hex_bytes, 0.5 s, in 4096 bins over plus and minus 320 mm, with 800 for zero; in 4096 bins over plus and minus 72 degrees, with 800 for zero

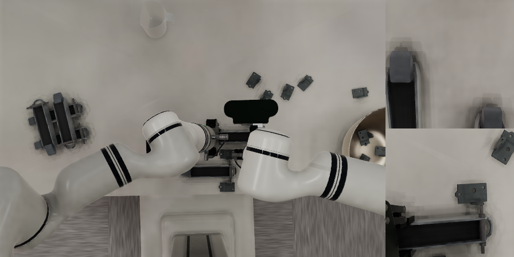R 154 675 -44, 17 98 -5, 99 -17 2, 12. L 66 698 -2, 31 95 1, -2 0 100, 30. Camera 720, 0 100 3, 100 0 0

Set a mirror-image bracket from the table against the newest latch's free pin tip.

8357F084D800800800E0E800800800800800800FFF
